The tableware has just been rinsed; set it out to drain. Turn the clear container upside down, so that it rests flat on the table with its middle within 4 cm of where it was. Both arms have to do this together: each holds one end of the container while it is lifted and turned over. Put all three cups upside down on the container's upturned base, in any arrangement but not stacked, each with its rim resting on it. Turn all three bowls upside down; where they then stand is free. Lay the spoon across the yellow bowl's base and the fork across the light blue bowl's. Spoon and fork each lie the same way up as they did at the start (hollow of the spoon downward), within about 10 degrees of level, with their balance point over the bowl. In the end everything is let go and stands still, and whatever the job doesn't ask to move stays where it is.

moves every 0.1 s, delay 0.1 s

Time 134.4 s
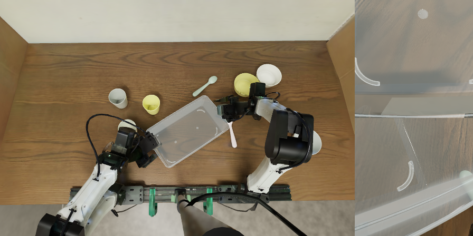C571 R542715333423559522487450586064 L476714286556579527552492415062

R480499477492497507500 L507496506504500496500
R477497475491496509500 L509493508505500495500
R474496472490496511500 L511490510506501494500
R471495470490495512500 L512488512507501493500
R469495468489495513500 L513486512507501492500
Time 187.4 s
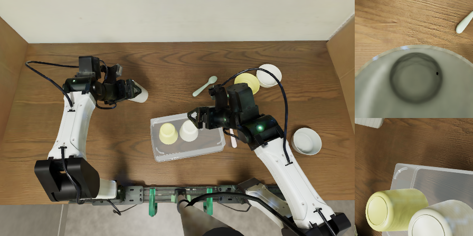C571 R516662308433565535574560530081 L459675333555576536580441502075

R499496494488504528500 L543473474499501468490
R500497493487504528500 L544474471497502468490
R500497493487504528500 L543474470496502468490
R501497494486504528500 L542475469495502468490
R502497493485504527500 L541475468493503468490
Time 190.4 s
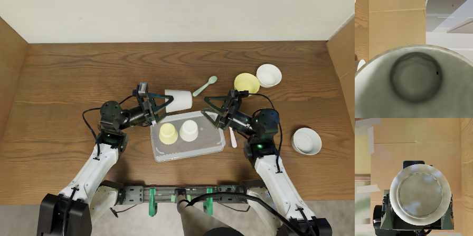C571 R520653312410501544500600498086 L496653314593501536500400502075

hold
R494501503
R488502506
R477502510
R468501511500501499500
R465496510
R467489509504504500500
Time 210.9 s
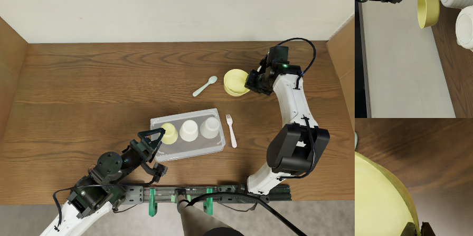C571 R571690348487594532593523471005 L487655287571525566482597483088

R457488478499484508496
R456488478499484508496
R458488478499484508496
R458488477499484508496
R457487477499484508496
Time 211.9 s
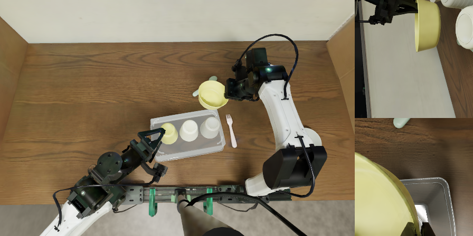C571 R542679332465592519594535503004 L487655287571525566482597483088

R458475482502484509496
R459476483502484509496
R459477481502483508496
R459479479502482508496
R462480480503483508497
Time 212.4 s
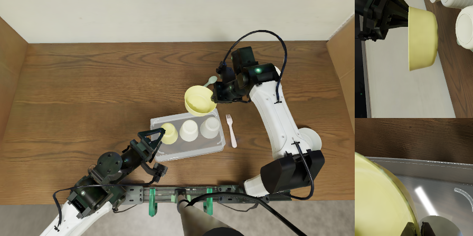C571 R528672324457590510589541520004 L487655287571525566482597483088

R467483481503484507496
R472485482503486506496
R475488484502487506496
R479489486502489505496
R482490488502490505496
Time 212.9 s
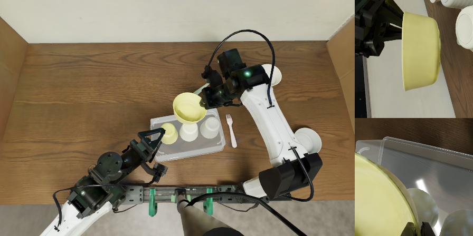C571 R519668318453588505583543535004 L487655287571525566482597483088

R486491490502492505496
R487491491501492505496
R488492491501493504497
R486492490501492504497
R486494490501492504496
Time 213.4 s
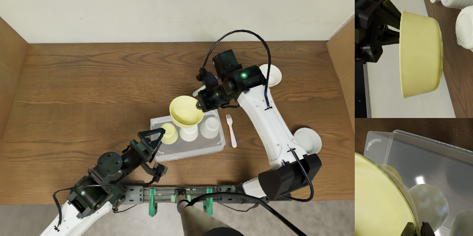C571 R516667315452588502581543540004 L487655287571525566482597483088

R488494491501493504497
R490494493501494504497
R492494494501496504497
R493494495501496504497
R493494495501497504496
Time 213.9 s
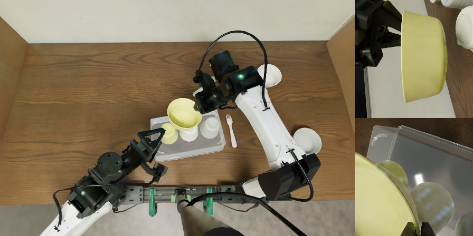C571 R515667314452588501579543544004 L487655287571525566482597483088

R493495496500497504497
R493495496500497504497
R494496497500497503497
R496496498
R498497499
hold
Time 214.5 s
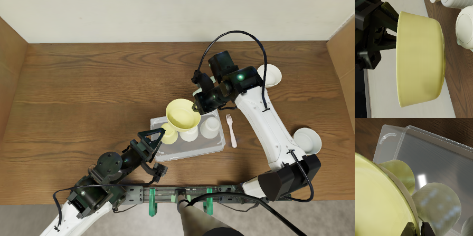C571 R513666313449586500576545546004 L487655287571525566482597483088

hold
hold
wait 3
L504503506
L507506512
L514512521
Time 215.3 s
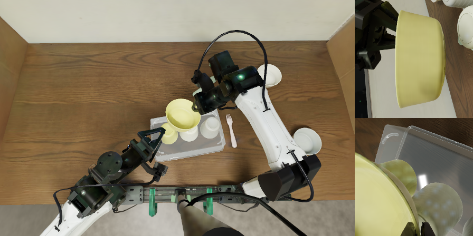C571 R513666313449586499576546546004 L488654289571523567483597484088

L520520525499501501500
L524527524498501502500
L523531521496501503500
L519527515496501503500
L514522510497501503500
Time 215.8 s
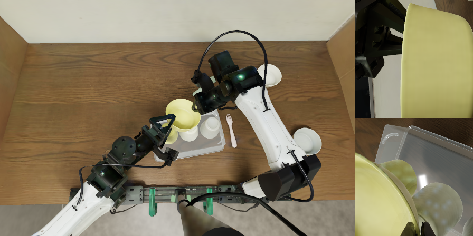C571 R513666313449586499576546546004 L497657300571521567484598486088

L508517503498501502500
L505513499
L502510497499501501460
L502510497499501501460
L502511497498501501460
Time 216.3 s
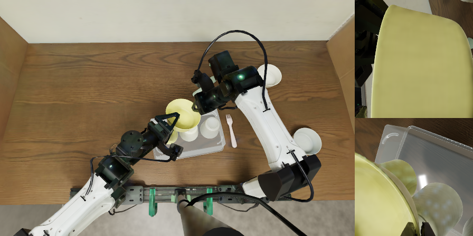C571 R513665313449586500576545547004 L499661302570524567482597483049

R501503499 L502506497500501500460
R501503499 L502506497499500500460
R500503499 L501506497499500501460
R500502499 L501505498499501501460
R500502499 L501505498
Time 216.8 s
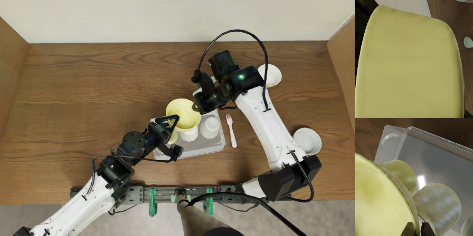C571 R513665313449586500576545547004 L499661302570524567482597484047

R500502499 L501505498
R500502499 L501504498
R500502499499501500533 L501504498
R500501499499501500533 L501504498
R500501499499501500519
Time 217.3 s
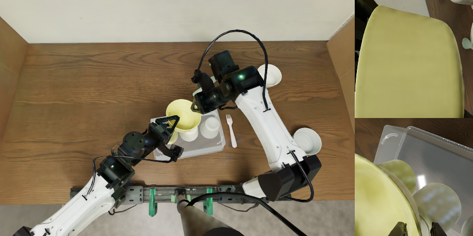C571 R513665313449586500576545546035 L499663301571526566481597483047

L500496501
L499495502
L499495502
R504493500502500500500 L499495502
R508486500504501500500 L499495502
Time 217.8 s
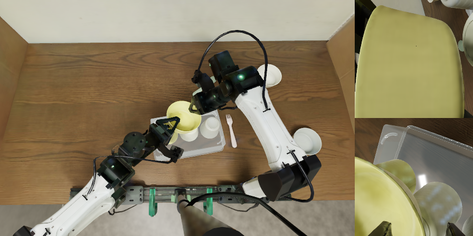C571 R513666313449586500577545546035 L499663301571526566481597483047

R516474500506503499500 L499495502
R523465501509504499500 L500495502
R525462507512505499500 L500495501
R534471508512504498500 L497495500500499499490
R542482506511504496500 L494495498498499499490
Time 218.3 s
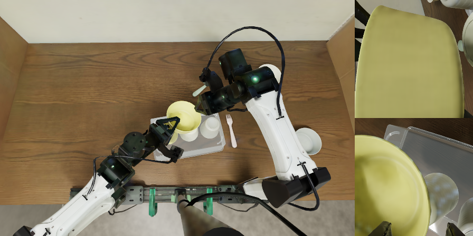C571 R520656311449585507578544544035 L499664301571527565480596482046

R540490505509503496500 L494493498
R540500502508501495500 L492490506496499495490
R542511499505500495500 L490489513493500494490
R545519498503500495500 L490491516490501494490
R532514499503498496500 L497492509492503494490
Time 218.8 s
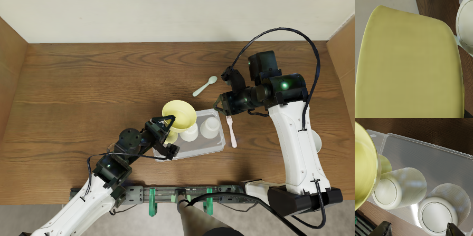C571 R536656311452586517583538541035 L494663304569530566482595475046

R531512498503497497500 L499497512490504494490
R534512498504497497500 L498502518487504495490
R542515497504499497500 L497501524486504495490
R529511497503497498500 L500499515490504495490
R529510497503497498500 L502501514490505495490
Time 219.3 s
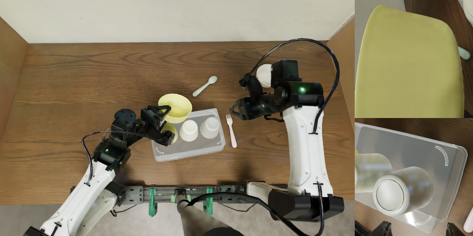C571 R550661310455587520585535540035 L492667313571538559484590460046

R532512497503497499500 L501505518488505495490
R540515495503498498500 L499509525486504496490
R528511496503497499500 L500506517490503496490
R528511496503496499500 L501507516491503497490
R532513496503497499500 L501510519490503497490
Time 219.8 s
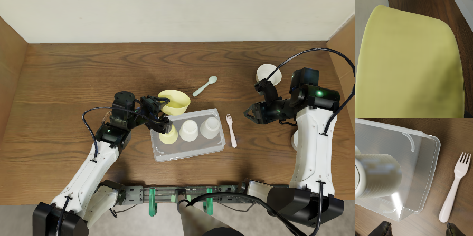C571 R562666309456587523585532541035 L491671320574545551485584447046

R540516495502498498500 L500516526488503497490
R528514496501497499500 L500513518491502498490
R529516497501496499500 L501512517493502498490
R533518497501497500500 L501513519493502497490
R541520496 L500519526491501497490
